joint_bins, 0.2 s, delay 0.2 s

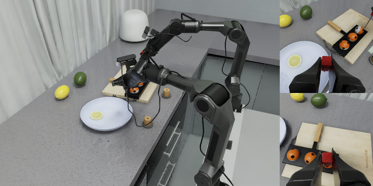R joints 15 90 -83 1 44 1, 421 -174 161, 65 17 -74, 25 -97 0, 13. L joints -18 89 -81 -30 43 39, 391 84 162, 54 -51 -68, -70 -72 -1, 13. Camera -17 925 747, 32 -77 -56, -92 -38 0

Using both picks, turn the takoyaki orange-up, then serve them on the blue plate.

128 129 128 127 128 129 0 128 128 128 128 128 128 0
